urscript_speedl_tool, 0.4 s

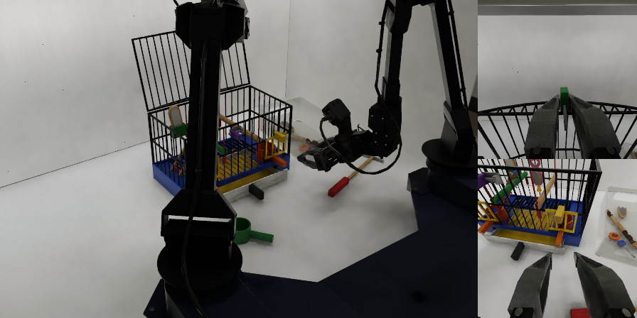R 160 572 1013, -66 44 61, 68 0 74, 33. L -123 301 1196, -55 33 77, 81 0 58, 12. Camera 668, 0 50 87, 100 0 0

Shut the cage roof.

speedl(in_tool([0.002, 0.009, 0.000, -0.02, 0.03, 0.02]), a=5) # right
rq_move(131) # right
speedl(in_tool([-0.022, 0.000, -0.107, 0.00, 0.00, 0.00]), a=5) # left
rq_move(255) # left
